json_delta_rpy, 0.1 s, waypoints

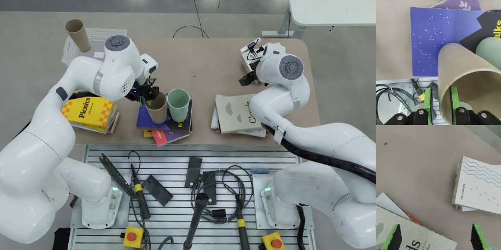R 420 -241 232, 54 11 -84, 51 -83 22, 87. L 291 181 223, 0 -8 -100, 1 -100 8, 24. Camera -215 16 1171, 40 0 -92, 0 -100 0

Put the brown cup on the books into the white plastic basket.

{"left": {"position": {"x": 0.2, "y": 0.5, "z": -0.3}, "rotation": {"roll": 0.0, "pitch": -0.1, "yaw": -0.1}, "grip": 0.00}}
